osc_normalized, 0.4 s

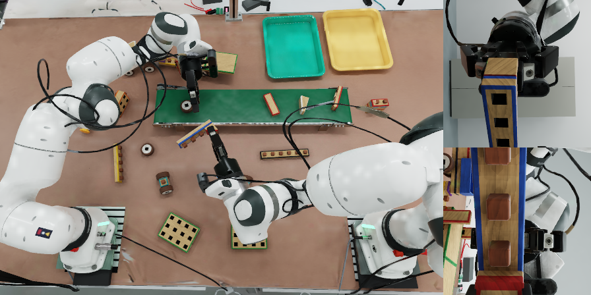R 287 70 244, 93 37 -6, 6 2 100, 31. L 380 128 246, -99 -13 0, 0 0 100, 53. Camera -22 4 1024, 31 4 -95, 1 -100 -4

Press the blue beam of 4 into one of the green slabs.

[0.004, 0.001, 0.001, -0.001, -0.006, 0.003, 1.00, 0.003, -0.002, -0.002, 0.000, 0.000, 0.000, -0.21]
